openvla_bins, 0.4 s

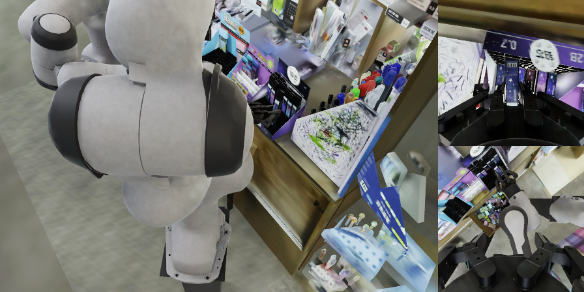R -24 -286 815, 1 61 80, -8 79 -60, 85. L 176 -115 1117, 83 -19 52, -52 -56 64, 22. Camera 925, 0 -58 -81

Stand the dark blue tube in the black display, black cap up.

128 128 128 128 128 128 255 126 135 127 149 137 122 0
